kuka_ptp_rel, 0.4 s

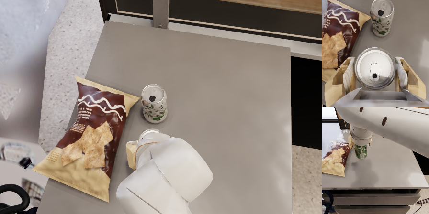R joints 8 2 40 82 -20 72 38, 549 37 132, 55 15 -82, 25 -97 -1, 74. Camera 319 -8 752, 46 5 -89, 13 -99 1

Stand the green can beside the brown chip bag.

PTP_REL {A1 0.18, A2 0.20, A3 2.05, A4 4.46, A5 -1.85, A6 -3.46, A7 4.16}
GRIP(32.6)
